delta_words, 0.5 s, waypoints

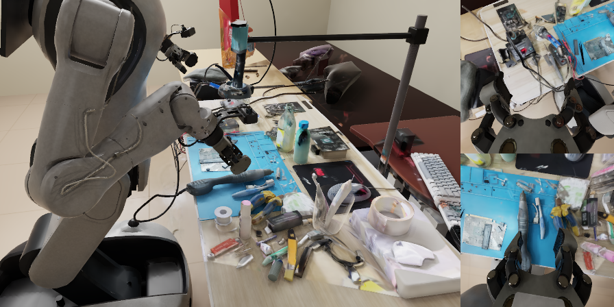R 26 505 803, 59 78 20, 33 0 -95, 66. L -157 415 1366, 76 62 -19, -23 -2 -97, 109. Camera 618, 0 51 86, 100 0 0

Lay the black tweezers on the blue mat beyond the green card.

R right 0 open 1 L left 35 down 22 near 76 tipnear 6 cw 3 tipleft 12 close 22
